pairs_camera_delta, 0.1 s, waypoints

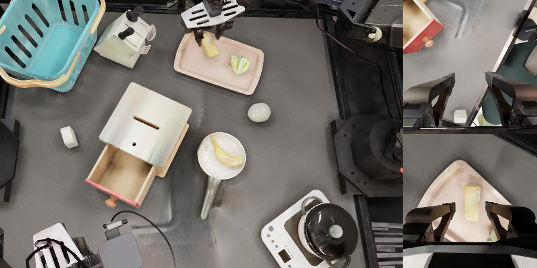R 17 -245 856, -12 28 95, 90 -36 23, 45. L -177 217 536, 7 22 97, 43 87 -23, 42. Camera 781, 10 -30 -95

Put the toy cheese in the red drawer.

R: position x=+3 y=+9 z=+18 rotation rx=-0.8 ry=+1.1 rz=-1.4 grip=+1 | L: position x=+0 y=-1 z=+0 rotation rx=+0.0 ry=+0.0 rz=+0.3 grip=+1
